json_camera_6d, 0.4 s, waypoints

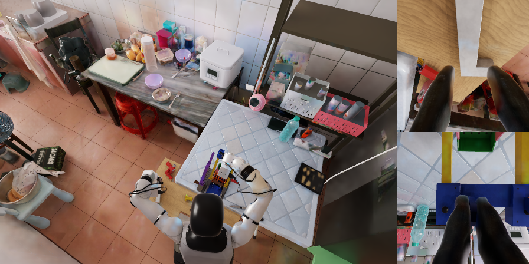R 166 150 1070, 15 17 97, -90 -39 21, 6. L -234 291 1193, -2 35 94, -100 -1 -1, 34. Camera 1199, 2 -57 -82
{"right": {"position": [0.166, 0.150, 1.070], "rotation": [-0.418, 0.904, -0.093, -0.896, -0.393, 0.206], "gripper": 0.006}, "left": {"position": [-0.234, 0.291, 1.193], "rotation": [-0.004, 0.935, -0.354, -1.000, -0.010, -0.015], "gripper": 0.034}}

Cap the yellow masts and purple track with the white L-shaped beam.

{"right": {"position": [0.159, 0.172, 1.080], "rotation": [-0.415, 0.906, -0.087, -0.897, -0.391, 0.207], "gripper": 0.000}, "left": {"position": [-0.232, 0.301, 1.214], "rotation": [-0.004, 0.930, -0.367, -1.000, -0.010, -0.015], "gripper": 0.033}}
